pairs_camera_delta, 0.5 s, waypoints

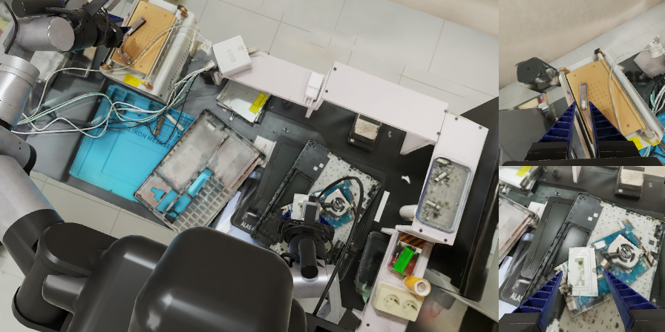R 153 135 1060, 8 -45 89, 99 13 -2, 81. L -335 -383 1018, 39 -42 82, 69 72 5, 28. Camera 1123, 0 -13 -99

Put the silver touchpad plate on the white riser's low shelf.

R: position x=-1 y=+3 z=+19 rotation rx=+0.0 ry=+0.1 rz=+1.0 grip=-1 | L: position x=+0 y=+0 z=+0 rotation rx=+0.0 ry=+0.0 rz=-0.1 grip=-1
